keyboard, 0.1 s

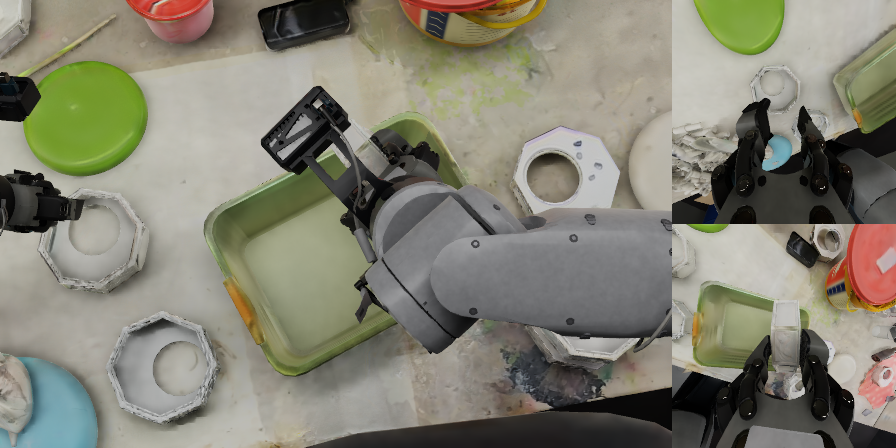R 36 789 256, -19 81 55, 71 -28 65, 38. L -290 875 244, 23 95 23, 97 -20 -14, 34. Camera 1027, 0 97 25, 100 0 0

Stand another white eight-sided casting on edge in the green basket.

R> d8 f3 w1 k2 e2 j2 x38 L> a7 f7 s3 i1 j2 x1
